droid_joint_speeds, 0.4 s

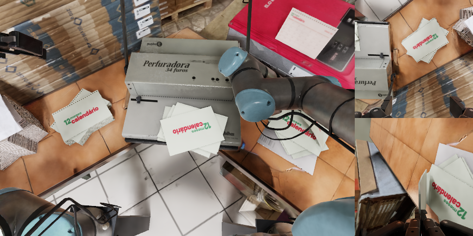R joints 96 -82 123 -116 -144 17, 415 -347 168, -7 -82 -57, 3 57 -82, 3. L joints 72 -126 112 -102 -81 -17, 372 371 421, 45 3 -89, -3 100 2, 87. Camera 76 -3 768, 42 7 -91, 7 -100 -4

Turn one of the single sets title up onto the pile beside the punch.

[0.03, 0.18, 0.05, -0.20, 0.02, 0.04, 1.00, 0.00, 0.00, 0.00, 0.00, 0.00, 0.00, 0.00]
